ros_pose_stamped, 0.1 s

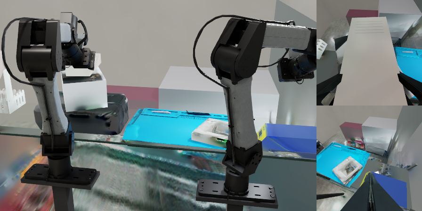R 302 -387 259, 81 28 -51, 33 -95 -1, 0. L 365 310 240, 77 6 -64, 10 -99 2, 80. Camera -841 -181 580, 92 16 -36, 17 -99 0
right_pose: {position: {x: 0.3024, y: -0.3869, z: 0.2595}, orientation: {x: -0.859, y: -0.142, z: -0.485, w: 0.083}}
right_gripper: {position: 0.0000}
left_pose: {position: {x: 0.3655, y: 0.3097, z: 0.2402}, orientation: {x: -0.904, y: -0.049, z: -0.424, w: 0.012}}
left_gripper: {position: 0.0798}

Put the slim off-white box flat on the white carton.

left_pose: {position: {x: 0.3612, y: 0.3164, z: 0.2264}, orientation: {x: -0.903, y: -0.072, z: -0.423, w: 0.032}}
left_gripper: {position: 0.0654}
